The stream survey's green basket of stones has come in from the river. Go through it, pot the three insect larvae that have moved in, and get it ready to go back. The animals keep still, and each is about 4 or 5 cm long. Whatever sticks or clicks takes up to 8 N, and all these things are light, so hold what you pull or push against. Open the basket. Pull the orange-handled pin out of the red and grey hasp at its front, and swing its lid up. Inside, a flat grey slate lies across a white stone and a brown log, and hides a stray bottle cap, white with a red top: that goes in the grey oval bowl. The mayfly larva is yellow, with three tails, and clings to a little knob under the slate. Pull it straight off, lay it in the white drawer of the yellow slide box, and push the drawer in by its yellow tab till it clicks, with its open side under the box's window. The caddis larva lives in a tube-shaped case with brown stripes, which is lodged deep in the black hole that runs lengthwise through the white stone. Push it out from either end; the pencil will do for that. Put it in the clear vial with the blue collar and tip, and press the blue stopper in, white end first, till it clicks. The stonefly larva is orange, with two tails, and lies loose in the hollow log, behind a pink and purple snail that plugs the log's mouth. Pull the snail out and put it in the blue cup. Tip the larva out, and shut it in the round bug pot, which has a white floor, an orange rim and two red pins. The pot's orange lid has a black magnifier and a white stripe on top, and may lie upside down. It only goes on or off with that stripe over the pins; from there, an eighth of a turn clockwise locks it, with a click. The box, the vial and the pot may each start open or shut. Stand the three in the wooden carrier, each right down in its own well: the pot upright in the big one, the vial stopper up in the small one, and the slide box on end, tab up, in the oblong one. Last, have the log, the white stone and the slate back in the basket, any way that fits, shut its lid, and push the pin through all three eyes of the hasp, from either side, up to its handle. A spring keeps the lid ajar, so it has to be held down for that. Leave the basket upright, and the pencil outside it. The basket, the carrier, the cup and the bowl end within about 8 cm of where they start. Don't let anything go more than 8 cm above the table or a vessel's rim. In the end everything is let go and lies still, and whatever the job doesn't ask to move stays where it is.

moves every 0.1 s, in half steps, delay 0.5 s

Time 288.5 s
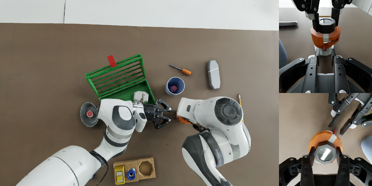C580 R558700257499600500454500589046e593581155 L547710257591540494494500400027e432608192

R496534505 L499506505
R496530505 L499506505
R496514509 L499506503
R500500500500500500490 L500500500500500500500
L500500500
hold
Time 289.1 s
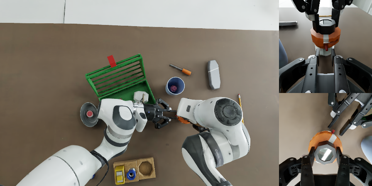C580 R558702257499600500454500589046e593581156 L547710258591540494494500400027e432608192

hold
L498500501500500500472
L498500501500500500472
L498500501500500500472
L498500501500500500487
R499500494 L497500507
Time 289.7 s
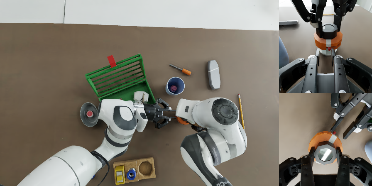C580 R558705256499600499454500589046e593581158 L547710258591541495495500400027e432608192

R499500494 L497500507
R499500494 L497500507
R499500494 L497500507
R499500494 L497500507
R499500494 L497500507
